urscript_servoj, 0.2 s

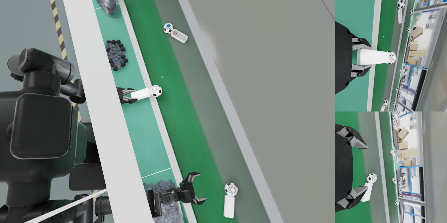R joints 0 -7 3 -88 -8 12 7, 564 -218 140, 95 16 -28, 16 -99 -5, 107. L joints 55 20 -8 -104 27 -26 12, 215 289 78, 93 7 -37, 16 -97 20, 49. Camera 387 -102 1158, 1 26 -97, 100 -5 0
servoj([0.0034, -0.1293, 0.0540, -1.5378, -0.1458, 0.2166, 0.1224]) # right
rq_move(0) # right
servoj([0.9530, 0.3526, -0.1437, -1.8236, 0.4698, -0.4581, 0.2158]) # left
rq_move(139) # left

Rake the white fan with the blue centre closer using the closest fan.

servoj([0.8765, 0.3596, -0.0605, -1.8419, 0.7813, -0.4455, 0.1365]) # left
rq_move(191) # left
